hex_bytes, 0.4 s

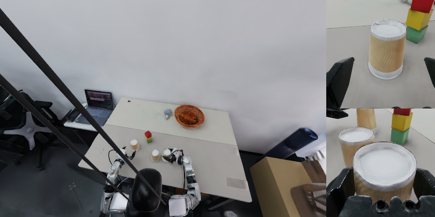R 41 913 420, -83 27 49, 51 1 86, 61. L -227 908 445, 34 26 90, 94 0 -35, 82. Camera 980, 2 72 70, 100 -2 0

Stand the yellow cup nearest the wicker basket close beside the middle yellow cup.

7597D485D800800800480800800800800800800000
